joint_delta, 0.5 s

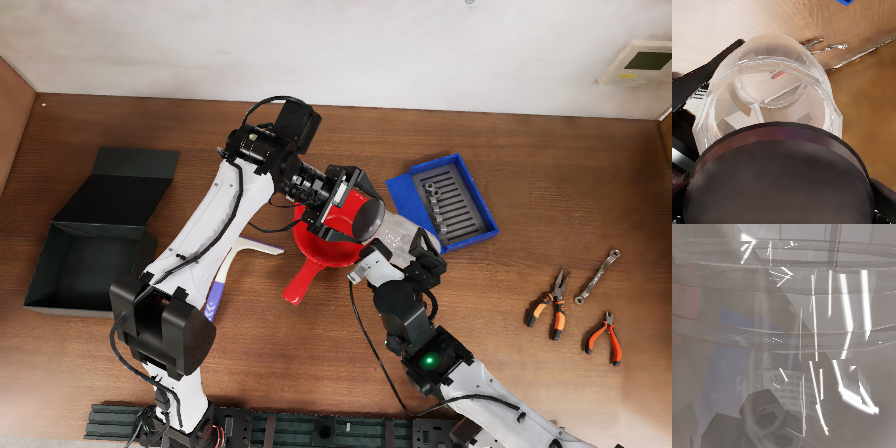R joints 42 67 28 13 43 -38, 320 -116 186, 94 -7 -32, 23 -56 79, 80. L joints -23 115 111 -71 56 -85, 339 -39 258, -19 -81 -55, 85 -41 32, 76. Camera 59 0 901, 38 1 -92, 5 -100 1

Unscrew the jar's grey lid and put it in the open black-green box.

R500496499501504502458 L536549571403518569459
